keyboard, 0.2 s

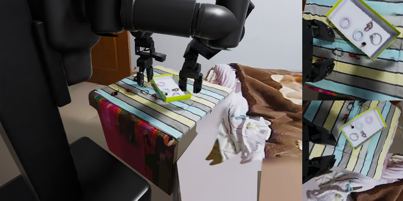R 194 506 889, 11 94 32, 94 0 -34, 34. L -31 564 1069, 2 100 0, -53 1 -85, 60. Camera 622, 0 54 84, 100 0 0

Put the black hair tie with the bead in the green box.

L> a3 f3 s3 e2 j1 x1
